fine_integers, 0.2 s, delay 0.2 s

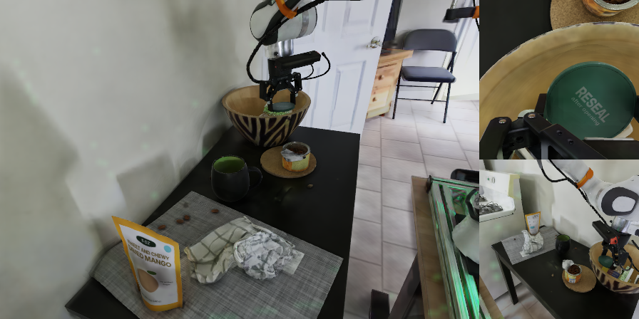R 548 -306 145, -11 5 -99, 63 78 -3, 86. Camera 296 565 531, 36 -75 -55, -91 -41 -4
54849,-30647,14521,-10050,-28495,-179,8649

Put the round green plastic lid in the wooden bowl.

55809,-30991,11103,-10117,-28709,-277,4701
